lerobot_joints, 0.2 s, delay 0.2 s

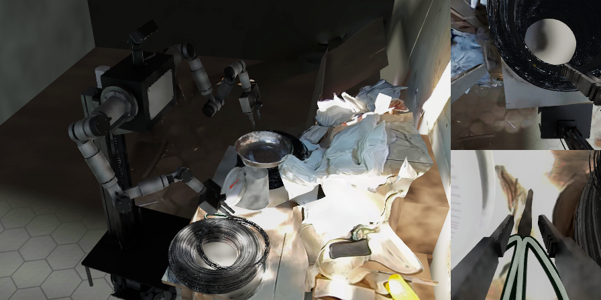R joints 115 -90 -137 -78 -9 57 38, 432 -67 24, 69 18 -70, 25 -97 0, 30. L joints -110 -84 107 -133 -8 134 -23, 399 402 236, 30 1 -95, 0 -100 -1, 92. Camera 913 -1474 1389, -28 78 -56, 94 34 0
{"right_j1.pos": 114.8, "right_j2.pos": -90.0, "right_j3.pos": -137.2, "right_j4.pos": -77.8, "right_j5.pos": -8.5, "right_j6.pos": 57.1, "right_j7.pos": 38.4, "right_grip.pos": 32, "left_j1.pos": -110.3, "left_j2.pos": -84.3, "left_j3.pos": 107.2, "left_j4.pos": -132.8, "left_j5.pos": -8.1, "left_j6.pos": 133.6, "left_j7.pos": -22.6, "left_grip.pos": 100}

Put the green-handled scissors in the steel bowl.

{"right_j1.pos": 114.9, "right_j2.pos": -90.3, "right_j3.pos": -137.6, "right_j4.pos": -75.9, "right_j5.pos": -8.9, "right_j6.pos": 55.6, "right_j7.pos": 39.2, "right_grip.pos": 0, "left_j1.pos": -110.3, "left_j2.pos": -84.3, "left_j3.pos": 107.2, "left_j4.pos": -132.8, "left_j5.pos": -8.1, "left_j6.pos": 133.6, "left_j7.pos": -22.6, "left_grip.pos": 100}
